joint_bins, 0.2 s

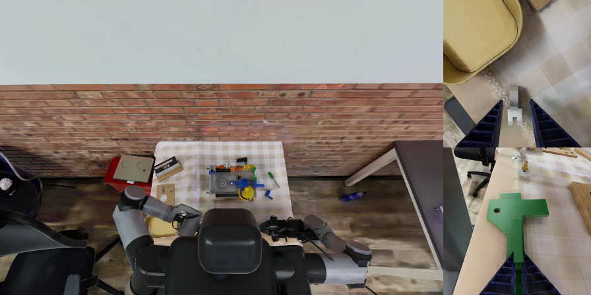R joints -5 -73 51 -93 31 -45 -57, 175 -197 36, 6 87 -49, 98 5 20, 10. L joints -69 49 -100 -133 46 86 -81, 189 176 39, 13 23 -96, 86 -51 -1, 35. Camera 25 -4 1296, 45 0 -89, -1 -100 0

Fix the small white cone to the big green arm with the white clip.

128 128 128 128 128 128 128 0 136 128 131 131 123 129 133 86
